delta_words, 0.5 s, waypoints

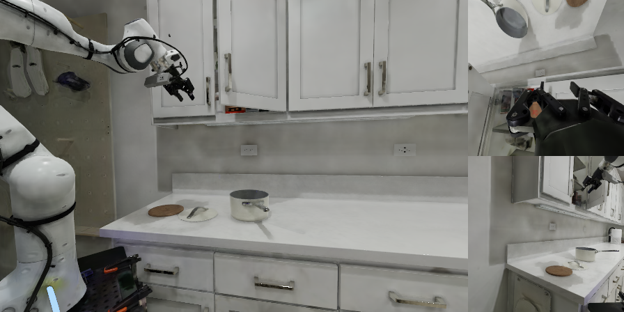R -222 -226 941, 36 62 70, -87 -4 48, 66. Camera 356, 0 5 100, 100 2 0

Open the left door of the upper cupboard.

R right 57 up 89 away 60 tipaway 11 ccw 3 tipright 9 close 10
